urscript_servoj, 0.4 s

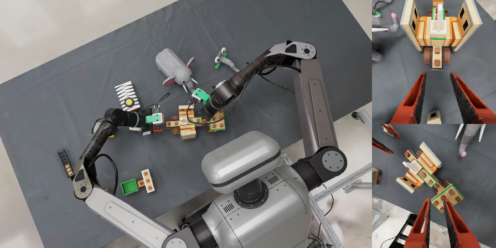R joints 40 152 -51 -10 -81 81, 349 -70 187, 8 19 -98, 35 -92 -15, 24. L joints -25 146 -92 -23 63 72, 428 116 91, -27 -57 -78, -91 42 0, 44. Camera 151 139 1281, 18 -10 -98, -49 -87 0
servoj([0.6981, 2.6453, -0.8917, -0.1663, -1.4103, 1.4076]) # right
rq_move(193) # right
servoj([-0.4302, 2.5500, -1.5972, -0.4014, 1.0910, 1.2534]) # left
rq_move(141) # left

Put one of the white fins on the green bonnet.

servoj([0.7247, 2.6896, -0.8941, -0.1987, -1.3870, 1.2580]) # right
rq_move(196) # right
rq_move(137) # left
